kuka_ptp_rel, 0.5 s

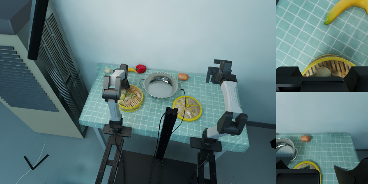R joints 0 73 76 -43 1 0, 342 -297 266, 76 -1 -65, -1 -100 0, 74. L joints 3 94 60 -38 -9 -25, 310 321 66, 29 17 -94, 48 -88 -1, 41. Camera -490 57 1155, 59 11 -80, 17 -99 -1

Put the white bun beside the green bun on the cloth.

L: PTP_REL {A1 11.53, A2 14.96, A3 22.53, A4 -5.41, A5 4.04, A6 12.62}
L: GRIP(33.9)
